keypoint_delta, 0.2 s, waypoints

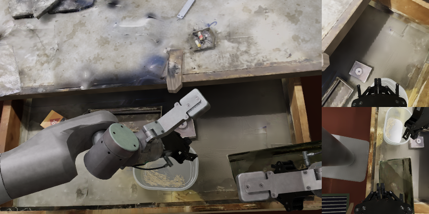R 106 708 110, -43 90 6, -9 -11 99, 2. L -64 762 227, 43 85 30, 56 1 -83, 1. Camera 845, -15 91 38, 99 16 0

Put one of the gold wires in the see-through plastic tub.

R500500500500499505501500496 L480502481485506509487506499
